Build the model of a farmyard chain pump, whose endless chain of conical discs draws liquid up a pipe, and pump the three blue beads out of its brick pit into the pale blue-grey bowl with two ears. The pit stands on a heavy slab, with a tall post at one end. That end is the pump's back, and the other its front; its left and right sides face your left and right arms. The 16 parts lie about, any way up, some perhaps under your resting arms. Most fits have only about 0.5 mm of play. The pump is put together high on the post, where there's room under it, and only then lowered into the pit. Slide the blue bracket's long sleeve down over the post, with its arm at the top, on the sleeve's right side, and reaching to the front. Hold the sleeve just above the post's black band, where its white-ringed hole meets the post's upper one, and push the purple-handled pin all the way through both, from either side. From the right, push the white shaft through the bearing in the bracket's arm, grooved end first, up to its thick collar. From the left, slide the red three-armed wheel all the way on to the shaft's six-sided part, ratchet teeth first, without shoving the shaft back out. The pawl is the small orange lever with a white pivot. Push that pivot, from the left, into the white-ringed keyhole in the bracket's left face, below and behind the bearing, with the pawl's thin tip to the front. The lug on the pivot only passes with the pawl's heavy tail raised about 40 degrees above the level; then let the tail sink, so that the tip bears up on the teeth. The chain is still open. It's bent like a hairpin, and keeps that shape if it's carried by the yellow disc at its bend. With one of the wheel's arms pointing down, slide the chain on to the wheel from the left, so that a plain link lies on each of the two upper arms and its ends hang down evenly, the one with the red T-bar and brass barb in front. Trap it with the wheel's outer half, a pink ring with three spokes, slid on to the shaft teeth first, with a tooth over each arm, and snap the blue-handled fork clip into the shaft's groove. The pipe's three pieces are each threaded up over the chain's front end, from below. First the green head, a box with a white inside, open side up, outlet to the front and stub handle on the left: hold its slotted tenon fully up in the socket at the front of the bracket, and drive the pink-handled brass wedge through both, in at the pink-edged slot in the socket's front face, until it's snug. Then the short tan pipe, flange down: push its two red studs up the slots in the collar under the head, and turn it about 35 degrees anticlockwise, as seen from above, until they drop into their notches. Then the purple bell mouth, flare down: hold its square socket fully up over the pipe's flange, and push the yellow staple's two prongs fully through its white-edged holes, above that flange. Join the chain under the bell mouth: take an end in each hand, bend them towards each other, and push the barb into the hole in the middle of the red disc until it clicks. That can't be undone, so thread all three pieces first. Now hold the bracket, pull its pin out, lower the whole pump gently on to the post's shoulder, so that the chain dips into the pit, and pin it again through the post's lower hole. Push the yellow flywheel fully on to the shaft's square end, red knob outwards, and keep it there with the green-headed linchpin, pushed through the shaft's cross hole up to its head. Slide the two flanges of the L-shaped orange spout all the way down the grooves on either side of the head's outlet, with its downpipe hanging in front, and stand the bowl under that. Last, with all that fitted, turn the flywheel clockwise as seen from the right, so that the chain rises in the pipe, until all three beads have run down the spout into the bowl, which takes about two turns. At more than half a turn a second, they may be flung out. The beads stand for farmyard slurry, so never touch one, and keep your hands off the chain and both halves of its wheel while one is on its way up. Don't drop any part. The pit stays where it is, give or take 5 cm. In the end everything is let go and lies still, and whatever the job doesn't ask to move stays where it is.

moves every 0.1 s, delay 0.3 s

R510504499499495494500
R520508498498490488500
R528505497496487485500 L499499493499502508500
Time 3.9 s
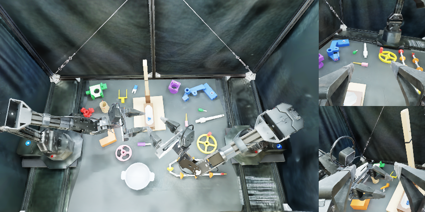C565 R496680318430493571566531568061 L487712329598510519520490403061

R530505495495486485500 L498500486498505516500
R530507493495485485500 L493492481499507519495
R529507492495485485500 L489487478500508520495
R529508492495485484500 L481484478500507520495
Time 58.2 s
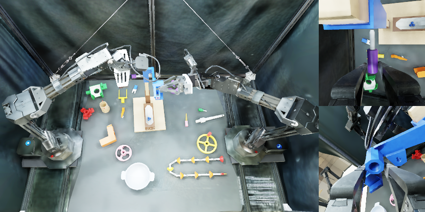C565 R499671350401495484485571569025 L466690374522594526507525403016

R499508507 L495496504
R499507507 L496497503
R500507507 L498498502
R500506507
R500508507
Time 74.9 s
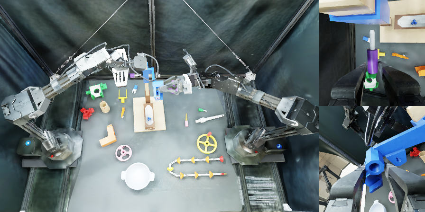C565 R499672350401498484488572569025 L465690375521594527508526404016

R500494507
R500494507
R500493506
R501493507 L502500501
R500494507 L502501502499499501490
R500494507 L504500502
R500494507 L505501502
R500494507 L505503501
R500493506 L504504501
R500494507 L503504501
R500494507 L504503501
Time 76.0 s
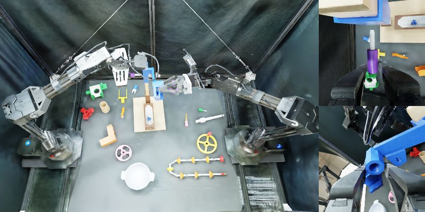C565 R499672350401498484488572569025 L465689375521594527508526404016

R500494507 L503503501
R500494507 L502503501
R500494506 L501502501
R500493506
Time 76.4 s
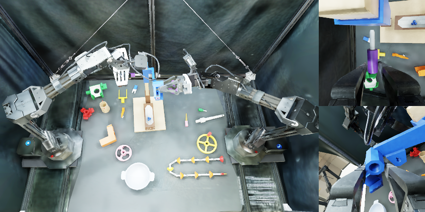C565 R499672350401498484488572569025 L465689375520594527509525404016

R500493506
R500494507
R500494507
R500493506 L502500500
R500494507 L503499500
R500494507 L504500500
R500493506 L504500500
R500494507 L505501499
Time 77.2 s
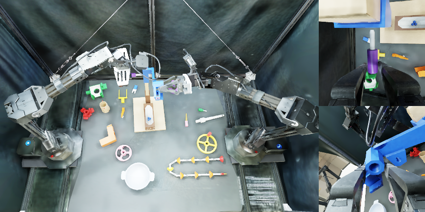C565 R499672350401498484488572569025 L466690375520594526509525404016

R500494506 L505500499
R500493506 L506499498
R500494506 L507500498
R500494507 L500500500500500500490
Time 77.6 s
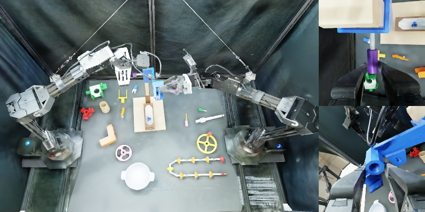C565 R499672350401498484488572569025 L467690376520595526509525404016

R500494507
R500493506
R500494507
R500494507 L498500499
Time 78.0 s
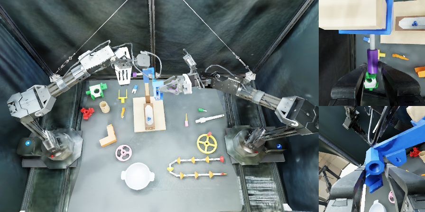C565 R499672350401498484488572569025 L467689376519595526510525404016

R500494507 L495500499
R500493506 L493500497501501499490
R500494507 L492498496
R500494507 L493497497
R500494507 L495497498
R500494507 L496496499
R500494507 L497496498
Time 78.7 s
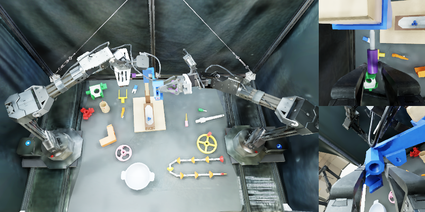C565 R499672350401498484488572569025 L466691375519595526509525404016

R500493506 L496497498
R500493506 L497498499
R500494506
R500495506
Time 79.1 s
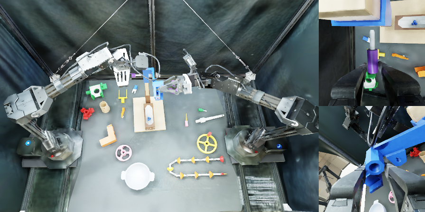C565 R499672350401498484488572569025 L465690375520594526509525404016

R500494507
R500493506
R500494507
R500494507
R500494507 L501502500500501500490
R500494506 L502502500
R500494506 L503501500
R500494506 L504500500
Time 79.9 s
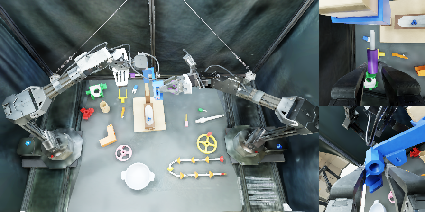C565 R499672350401498484488572569025 L465690375520594527509525404016

R500494507 L503500501
R500494507 L503500501
R500494507 L503500500
R500494506 L503500501
R501493507 L503500501
R500494507 L503500501
R500494507 L502501501
R500494507 L502502500
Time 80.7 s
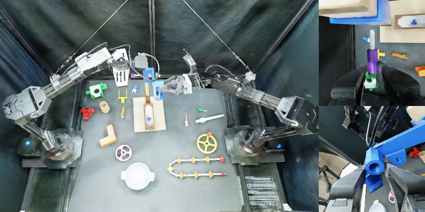C565 R499672350401498484488572569025 L465690375520594527508526404016

R500494507 L502502500
R500494507 L502501500
R500494507
R500493506
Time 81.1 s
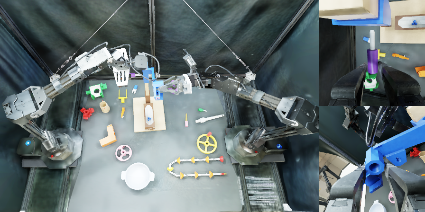C565 R499672350401498484488572569025 L465690375520594527508526404016

R500494506
R500494507
R500493506
R500494506
R500494507 L500500500
R500494506
R500494507
R500494506
R500493506
R500494506
R501494506
R500494506
R500493506
R501493507
R500493506
R500494507
R500494506 L502500501
R500493506 L502499501
R500494507 L503500500
R500494506 L503500500
R501494507 L504499500
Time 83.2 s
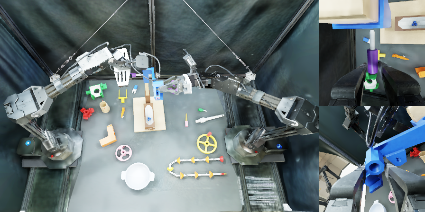C565 R499672350401498484488572569025 L466690375520594527508526404016

R500494507 L505499500
R500494506 L505499500
R500494507 L500500500
R500494507 L500500500500500500490
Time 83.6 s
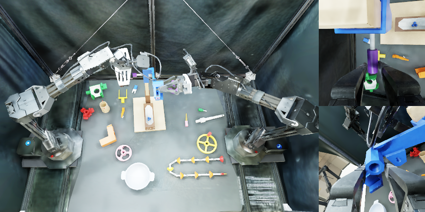C565 R499672350401498484488572569025 L467690376520594526509525404016

R500494507
R500494506
R500494507 L498500499
R500494506 L495500499
R500494506 L493499499
R500493507 L491498498501500499490
R500494507 L492498498
R500494507 L494496499
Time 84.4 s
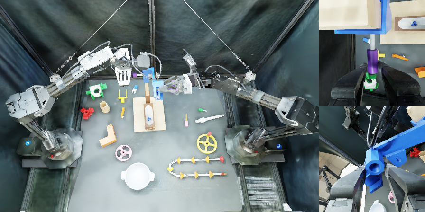C565 R499672350401498484488572569025 L467690376519595526509525404016

R500494507 L495496500
R500494507 L495497500
R500494507 L495495500
R500494507 L495497500
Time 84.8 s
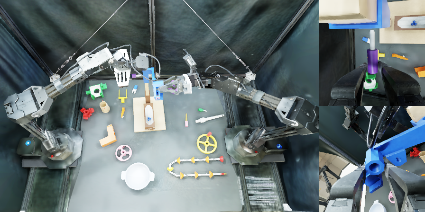C565 R499672350401498484488572569025 L466690375520594526508525404016

R500493506 L496497500
R500494506 L498499500
R500494506 L499499500
R500494507 L499499501
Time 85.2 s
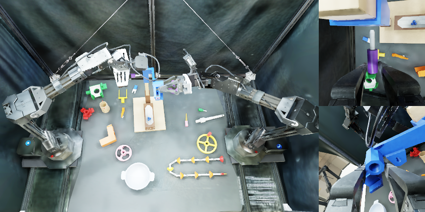C565 R499672350401498484488572569025 L465690375520594527508525404016

R500493507
R500494507
R500494506 L499500502
R500494507 L501500503
R500494506 L502501502
R500494507 L504501502
R500494507 L504501501
R500493506 L504500502
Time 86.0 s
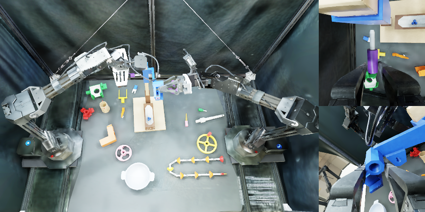C565 R499672350401498484488572569025 L465690375520594527509526404016

R500494507 L503501501
R500494506 L504502501
R500494507 L503502501
R500494507 L504502501
R500494507 L503503500
R500494507 L502502500
R500494507
R500494507
R500494507
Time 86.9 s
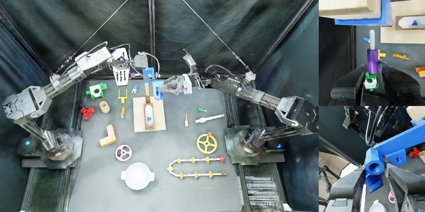C565 R499672350401498484488572569025 L465689375520594527509526404016

R500494507
R500494506 L501500500
R500494507 L502500500
R500493506
R500494506
R500494506
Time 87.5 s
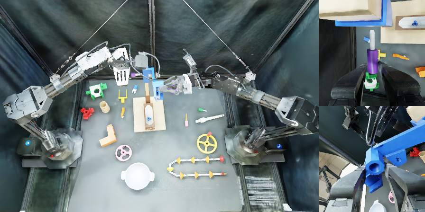C565 R499672350401498484488572569025 L466689376520594527509526404016

R500494507
R500493506
R500494506
R500494507
R500494507
R500494507 L501500499
R500494506 L503500499
R500493506 L504500499
R500494507 L504500500
R500493506 L504500500
R500494507 L504500500
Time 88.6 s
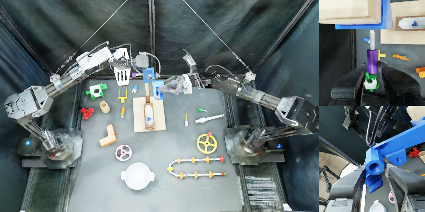C565 R499672350401498484488572569025 L466690376520594527509526404016

R500494506 L505500500
R500494507 L500500500
R500494507 L500500500
R501494507
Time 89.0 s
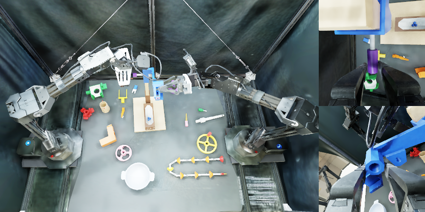C565 R499672350401498484488572569025 L467690375520594527508525404016

R500494506
R500494507 L496500500
R500494507 L493499500
R500494507 L493499500
R500494506 L490498500
R500494507 L489498500
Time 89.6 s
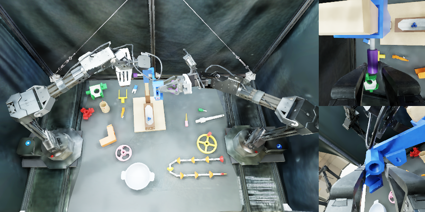C565 R499672350401498484488572569025 L468690375520594527508526404016

R500494507 L491498500
R500494507 L492497501
R500494507 L494498501
R500494507 L494498502
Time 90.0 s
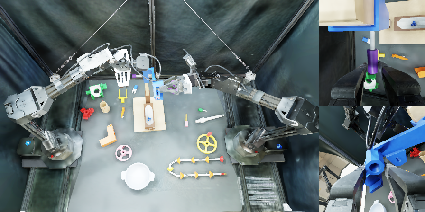C565 R499672350401498484488572569025 L466690375520594527508525404016

R501494507 L495497502
R500494507 L495497502
R500494507 L496498501
R500494507 L498499500
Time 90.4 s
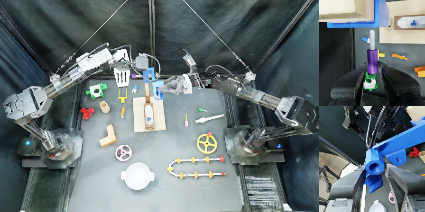C565 R499672350401498484488572569025 L466690374520594527508525404016

R500495506
R500494507
R500494507
R500494506
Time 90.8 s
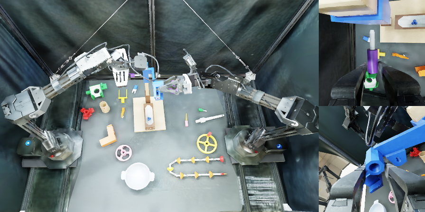C565 R499672350401498484488572569025 L465690375520594527509526404016

R500494507
R501493507
R500494507
R500496505499501501500
R501497504
R501498502500500500500
R501500500
R501499500
R501499501
R501498501
R501499501
R501498500
R501499501
R501497501
R501498500
R501498500
R501498501
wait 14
R500498499
R501497498
R501496498
R500493498
R500492497
R500491498
R499489497
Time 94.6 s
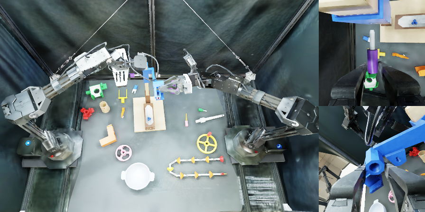C565 R499672350401499484488572568025 L465690375520594527509526404016

R499487498
R499486498
R499484498
R499484498502499502500
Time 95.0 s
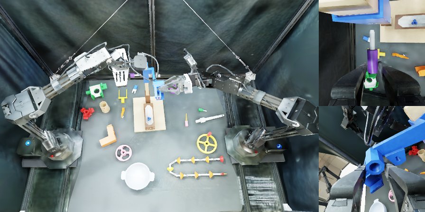C565 R499672350401500485490573568025 L465690375520594527509526404016

R499485498502499503500
R499484498502499503500
R499485499502500503500
R499484498502499504500
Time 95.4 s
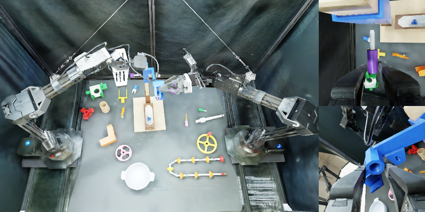C565 R499672350401502485491573567025 L465690375520594527509526404016

R499484498502500504500
R500486498501500503500
R500500500500500500500
R500500500
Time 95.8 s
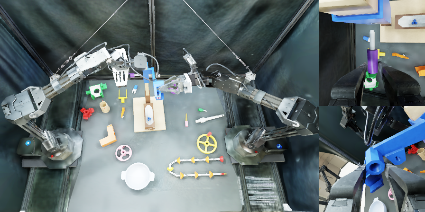C565 R499672350401502484491573568026 L465690375520594527509526404016

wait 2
R500501500500500500490
R500501498501500500490
R500501498502500500490
R500501498
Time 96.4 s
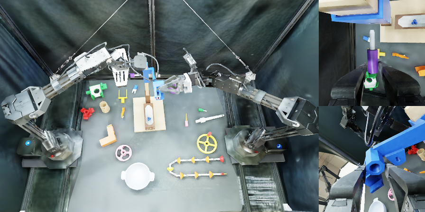C565 R499672350401502485491573568026 L465690375520594527509526404016

R500501497503500500490
R500501498
R500500500500500500490
R500500500
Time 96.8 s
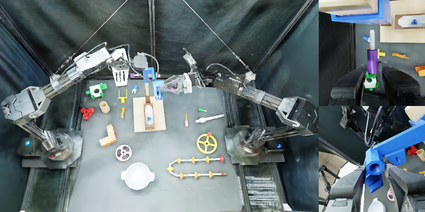C565 R499672350401502485491572569026 L465690375520594527509526404016

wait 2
R500501500501500500490
R500502500502500501490
R500501499503500501490
R500503499503500501490
R500503499502500502490
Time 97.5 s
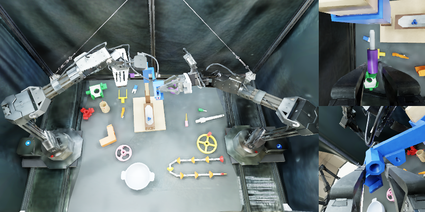C565 R499672350401502485490571570025 L465690375520594527509526404016

R500503499502500502490
R500504499
R500503498
R500504498
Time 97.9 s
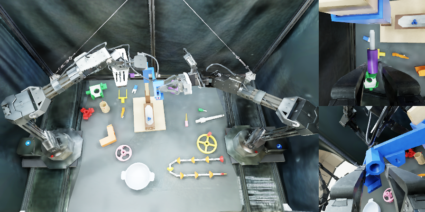C565 R499672351401502485490567573025 L465690375520594527509526404016

R500504498
R500503499
R500504499
R500503498
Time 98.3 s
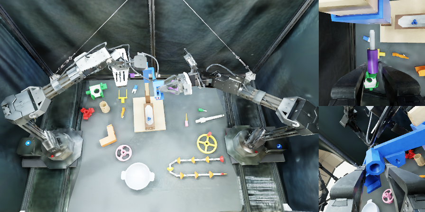C565 R499672351401501485489566574025 L465690375520594527509526404016

R500503498
R500503498
R500502498
R500503499
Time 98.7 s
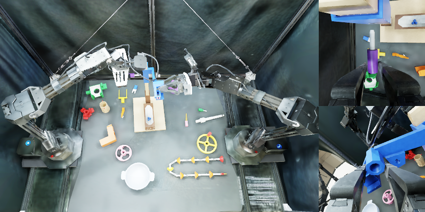C565 R499672351401500485489566574025 L465690375520594527509526404016

R500503499
R500503499
R500502500
R500503500
R500503500
R500503499
R500502500
R500502499
R500503499
R500502499
R500503499
R500502499 L502499500501500501490
R500503499 L504500500501499502490
R500503499 L506499500
R500502499 L508501499
R500503500 L507501500
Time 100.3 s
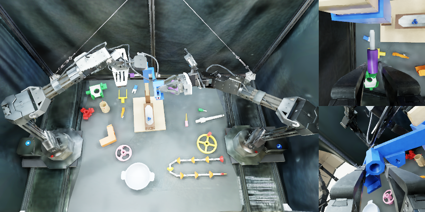C565 R499672351401500485489566574025 L464690375520594527509526404016

R500503500 L506500500
L506501500
R500502500 L506501500
R500503500 L506501500
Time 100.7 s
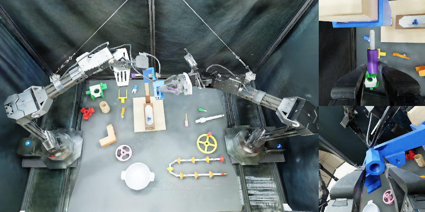C565 R499672351401500485489566574025 L466689375519594528509527404016

R500503500 L506501500
R500502499 L506501500
R500502499 L505501499
R500503500 L503500500
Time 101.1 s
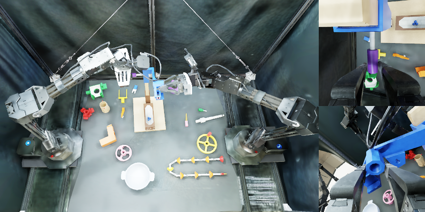C565 R499672351401500485489566574025 L466689375519594528509527404016

R500502499 L502501500
R500502499 L503501500
R500503500 L502500499
R500503499 L502500499
R500503499
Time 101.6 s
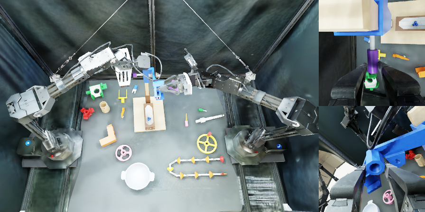C565 R499672351401500485489566574025 L467689375519594528509527404016

R500502500
R500503499
R500502499
R500503500
R500502499
R500503499
R500503500
R500503499
R500503500498500499509
R500502501497500498500
R500501502497500498514
R499503502
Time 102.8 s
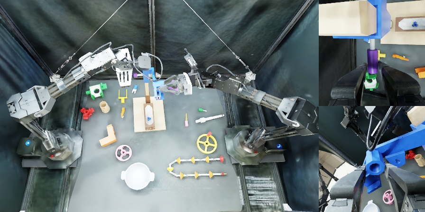C565 R499672351401500485489567574025 L468690375518594528509527404016

R499504502502500498496
R498508503502501497491
R498508501503500497495
R498508499503500497500
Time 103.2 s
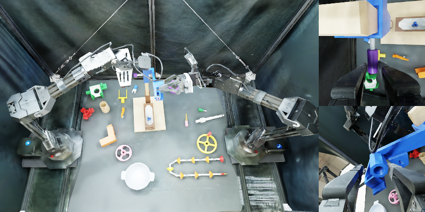C565 R499670351401498485488571569036 L468690375518594528509527404016

R498506499502500498500
R498505500
R498504500
R498504499
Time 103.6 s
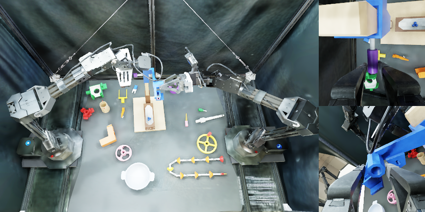C565 R500671351401499486489571570030 L468690375519594528509527404016

R499504500
R499504500
R499503500
R500503501
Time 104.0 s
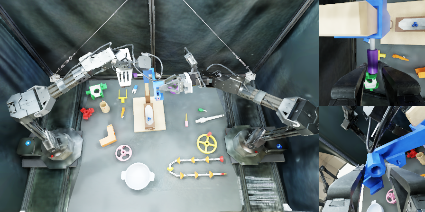C565 R499671351401500485490570571030 L468690375519594528509527404016

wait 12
R500499501
R499496503499501502500
R499495504498501503500
R499495505497501503500
R499497503498501502500
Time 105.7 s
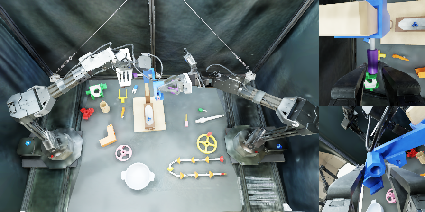C565 R499671351401500485489570570030 L468690375519594528509527404016

R499499502
hold
hold
hold
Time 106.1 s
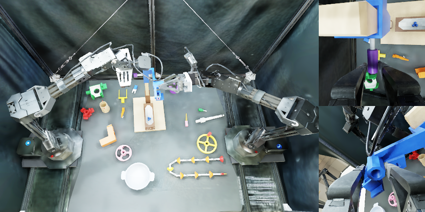C565 R499670352401497486488571569030 L468690375519594528509527404016

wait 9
R500500500500500500494
R500500500500500500494
R500500500500500500489
R500500500500500500489
R500500500500500500494
